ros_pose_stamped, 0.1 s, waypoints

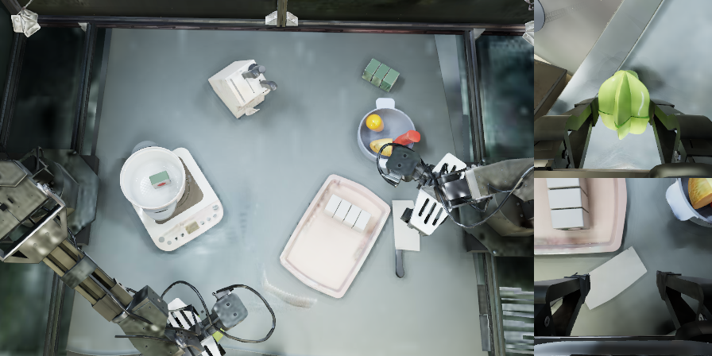R -11 -261 86, 11 19 -97, 86 -52 -1, 63. L -261 134 23, 11 -18 -98, 79 61 -2, 47. Camera -262 26 1064, 29 0 -96, 2 -100 1
right_pose: {position: {x: -0.0106, y: -0.2610, z: 0.0862}, orientation: {x: -0.866, y: -0.487, z: -0.096, w: 0.057}}
right_gripper: {position: 0.0625}
left_pose: {position: {x: -0.2609, y: 0.1340, z: 0.0230}, orientation: {x: 0.438, y: 0.893, z: -0.056, w: 0.090}}
left_gripper: {position: 0.0472}

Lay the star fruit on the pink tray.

right_pose: {position: {x: -0.0108, y: -0.2629, z: 0.0842}, orientation: {x: -0.867, y: -0.488, z: -0.089, w: 0.053}}
right_gripper: {position: 0.0634}
left_pose: {position: {x: -0.2455, y: 0.1228, z: 0.0593}, orientation: {x: 0.440, y: 0.892, z: -0.045, w: 0.096}}
left_gripper: {position: 0.0338}
